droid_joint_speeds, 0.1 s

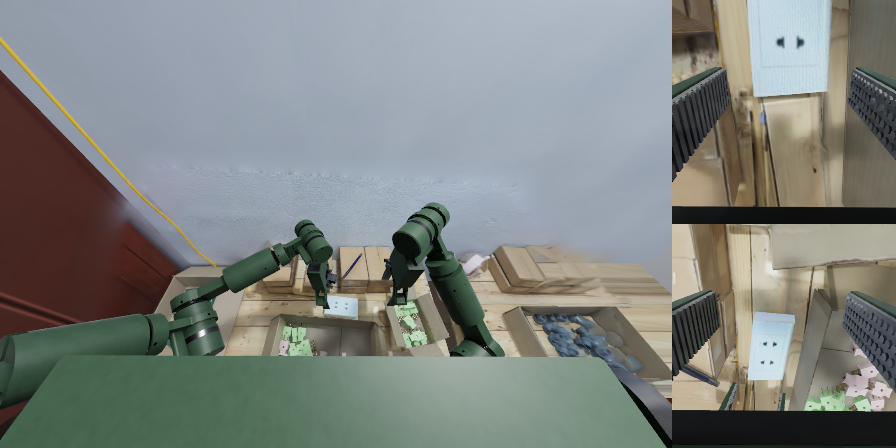R joints 129 -115 58 88 9 -130 -48, 405 -169 203, -1 8 -100, -100 -5 0, 77. L joints -120 -112 147 -62 -25 92 36, 434 26 84, -12 -15 -98, -99 12 10, 73. Torso joints 100. Base. Camera 114 -1 850, 66 0 -75, 0 -100 0

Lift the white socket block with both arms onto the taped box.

[0.00, 0.00, 0.00, 0.00, 0.00, 0.00, 0.00, 0.07, 0.04, -0.03, 0.02, 0.20, 0.04, -0.19, 0.05, 0.12, 0.000, 0.000, 0.000, 0.00]
